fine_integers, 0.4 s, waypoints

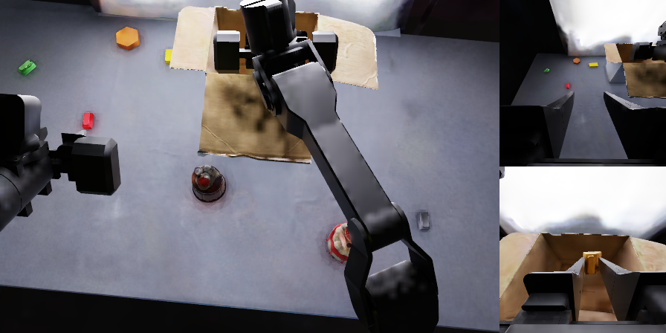R 609 -1 169, 81 7 -58, 8 -100 0, 18. L 355 252 276, 75 1 -66, 0 -100 -1, 46. Camera 148 -1 747, 37 3 -93, 9 -100 0
60870,-56,16859,-27584,-1098,-14157,1839,35507,25180,27580,-28511,-18,-12970,4642

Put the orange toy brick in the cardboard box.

60732,-27,16823,-27527,-1053,-14199,4592,35520,25187,27584,-28509,-21,-12972,4618
